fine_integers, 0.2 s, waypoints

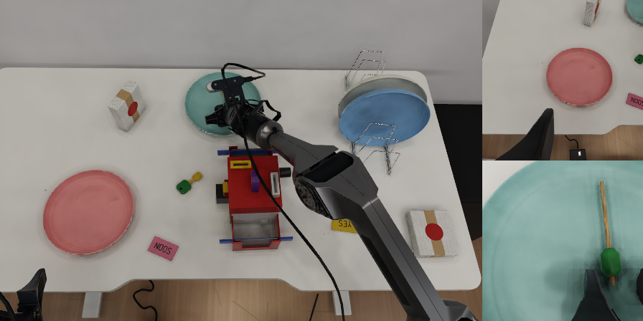R 559 10 16, 62 16 -77, 26 -97 0, 36. L 86 316 309, 75 3 -66, 2 -100 -2, 100. Camera -2 1 854, 44 -2 -90, -1 -100 2
55856,956,1631,-28537,-3730,-10296,3590,8557,31613,30931,-28404,-252,-12832,9980

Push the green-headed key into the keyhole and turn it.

54870,937,7032,-28449,-3679,-10408,3582,8564,31597,30939,-28410,-251,-12838,9980
